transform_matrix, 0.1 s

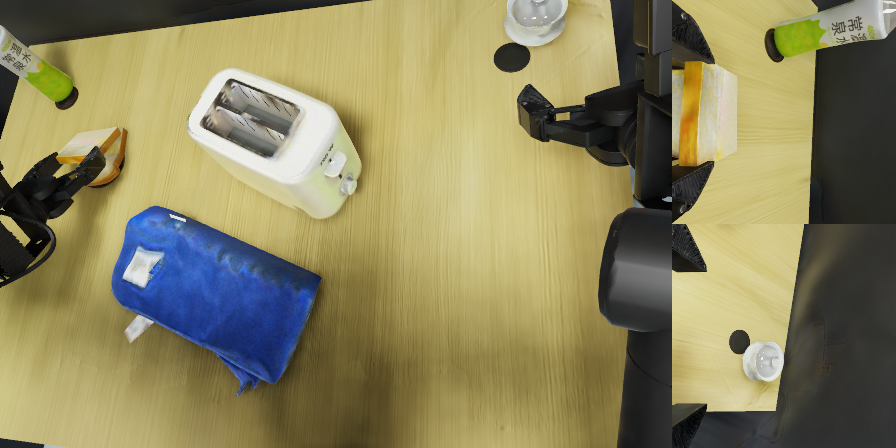R 476 -331 214, 77 21 -60, 25 -97 -2, 108. L 492 480 59, 86 8 -50, 9 -100 0, 86. Camera 147 -209 712, 29 26 -92, 8 -96 -25
right matrix: 0.583 0.255 0.771 0.476 0.138 -0.967 0.215 -0.331 0.800 -0.019 -0.599 0.214; gripper: 0.108
left matrix: 0.494 0.092 0.864 0.492 0.047 -0.996 0.080 0.480 0.868 0.001 -0.497 0.059; gripper: 0.086

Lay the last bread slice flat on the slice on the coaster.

left matrix: 0.499 0.090 0.862 0.485 0.046 -0.996 0.077 0.478 0.865 0.002 -0.501 0.045; gripper: 0.082
